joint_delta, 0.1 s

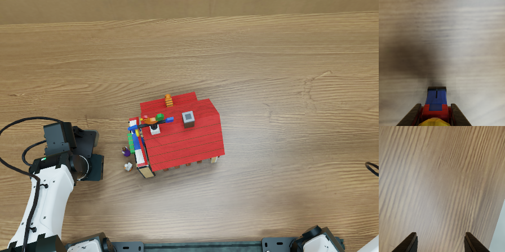R joints -60 56 49 -59 4 10, 100 -449 173, 13 -40 -91, -95 -32 1, 35. L joints 14 76 36 -37 5 17, 232 295 45, 24 -2 -97, -6 -100 1, 20. Camera 34 36 906, 34 -1 -94, -3 -100 0

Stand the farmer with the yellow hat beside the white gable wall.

L499487492509499499480
